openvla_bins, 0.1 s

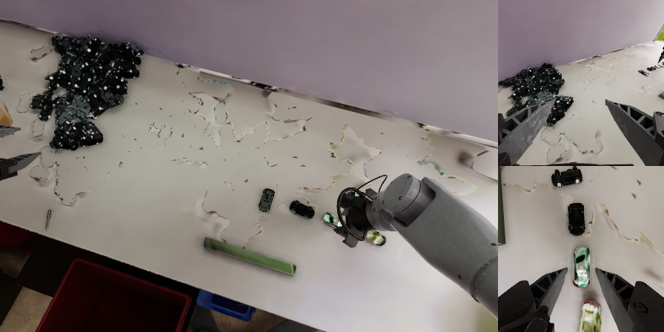R 223 137 848, -30 26 92, 50 -78 38, 44. L -478 -47 744, 58 -31 76, 72 63 -29, 83. Camera 848, 0 -43 -90

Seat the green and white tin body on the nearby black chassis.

128 128 130 128 128 128 131 128 128 128 128 128 128 255
